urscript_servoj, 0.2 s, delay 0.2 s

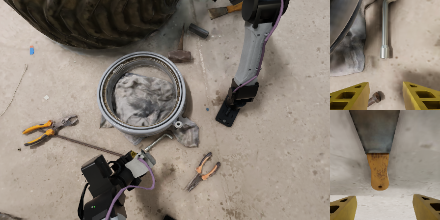R joints -54 129 112 -70 23 -98, 216 -701 79, -29 -28 -92, 70 -71 0, 60. L joints -31 87 52 -40 28 79, 217 82 73, -5 -52 -86, -92 35 -16, 35. Camera 158 -4 723, 10 -18 -98, -87 -50 0
servoj([-0.9344, 2.2551, 1.9499, -1.2142, 0.4066, -1.7173]) # right
rq_move(93) # right
servoj([-0.5398, 1.5250, 0.9102, -0.7031, 0.4832, 1.3764]) # left
rq_move(161) # left

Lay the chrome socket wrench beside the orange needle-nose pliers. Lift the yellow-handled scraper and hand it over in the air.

servoj([-0.9427, 2.2232, 1.8434, -1.1331, 0.4058, -1.7255]) # right
rq_move(92) # right
servoj([-0.5777, 1.5581, 0.8932, -0.6430, 0.4720, 1.3515]) # left
rq_move(163) # left
